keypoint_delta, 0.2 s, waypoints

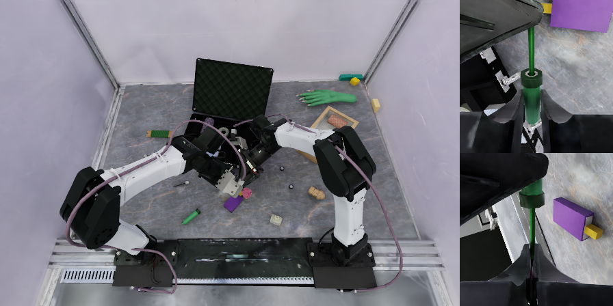R 8 770 320, -76 47 -44, 36 88 32, 4. L -51 773 355, 47 88 2, -57 32 -75, 16. Camera 859, -2 87 50, 100 3 0

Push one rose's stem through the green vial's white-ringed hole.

R498498502500502502496494499 L510498491516491508497501484
